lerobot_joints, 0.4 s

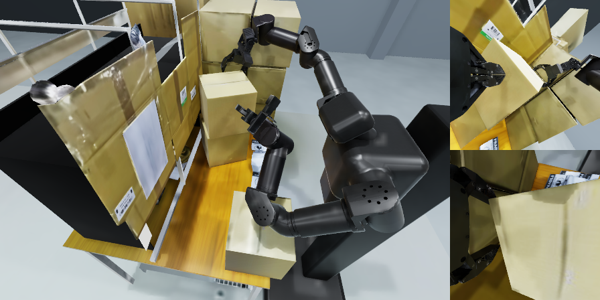R joints 32 -123 -20 -44 -18 -48 62, 520 -613 469, 39 -12 -91, 86 39 32, 103. L joints -60 2 -65 -119 9 60 -4, 432 -302 466, 54 -82 -18, -68 -30 -67, 0. Camera 361 552 1041, 11 -69 -72, -99 -16 1
{"right_j1.pos": 31.9, "right_j2.pos": -123.5, "right_j3.pos": -19.7, "right_j4.pos": -43.5, "right_j5.pos": -17.6, "right_j6.pos": -47.7, "right_j7.pos": 62.2, "right_grip.pos": 100, "left_j1.pos": -59.7, "left_j2.pos": 2.0, "left_j3.pos": -65.1, "left_j4.pos": -118.8, "left_j5.pos": 9.1, "left_j6.pos": 60.2, "left_j7.pos": -3.7, "left_grip.pos": 0}

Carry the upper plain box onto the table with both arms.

{"right_j1.pos": 22.1, "right_j2.pos": -119.8, "right_j3.pos": -15.7, "right_j4.pos": -58.8, "right_j5.pos": -13.3, "right_j6.pos": -38.2, "right_j7.pos": 62.5, "right_grip.pos": 100, "left_j1.pos": -63.5, "left_j2.pos": -0.1, "left_j3.pos": -66.7, "left_j4.pos": -112.9, "left_j5.pos": 13.7, "left_j6.pos": 57.2, "left_j7.pos": -0.3, "left_grip.pos": 0}
